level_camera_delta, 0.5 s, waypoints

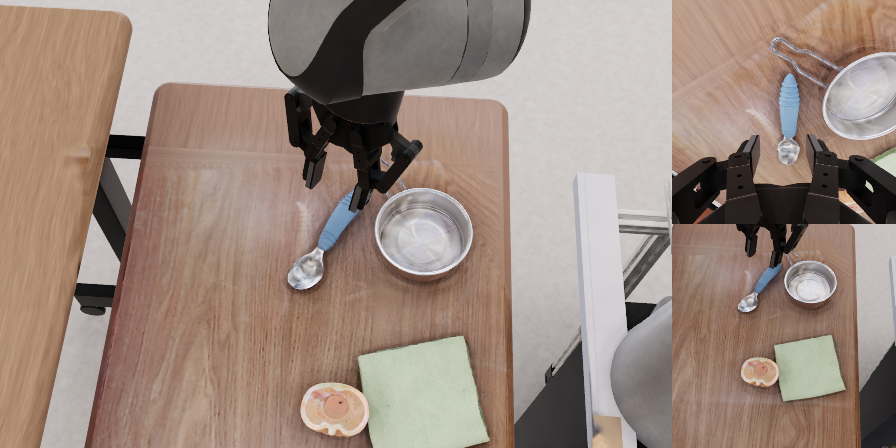R 1 716 408, -18 95 -27, 85 1 -52, 42. Camera 792, 0 89 45, 100 0 0

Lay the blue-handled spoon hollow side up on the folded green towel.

R491550484500500500501
